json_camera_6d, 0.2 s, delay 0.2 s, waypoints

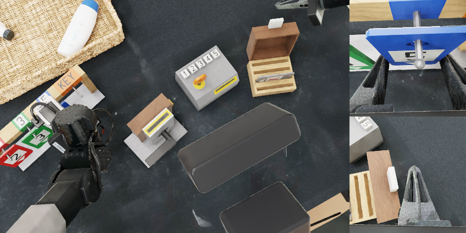R 235 -244 734, -81 2 58, 11 -97 20, 0. L -246 2 760, -54 -40 74, 71 -69 15, 61. Camera 817, 0 -21 -98
{"right": {"position": [0.235, -0.244, 0.734], "rotation": [-0.573, -0.228, -0.787, 0.113, -0.973, 0.199], "gripper": 0.000}, "left": {"position": [-0.246, 0.002, 0.760], "rotation": [-0.448, -0.606, -0.657, 0.711, -0.687, 0.148], "gripper": 0.061}}

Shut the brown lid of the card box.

{"right": {"position": [0.236, -0.228, 0.756], "rotation": [-0.566, -0.227, -0.792, 0.105, -0.973, 0.204], "gripper": 0.000}, "left": {"position": [-0.232, 0.013, 0.741], "rotation": [-0.452, -0.601, -0.659, 0.709, -0.690, 0.143], "gripper": 0.060}}
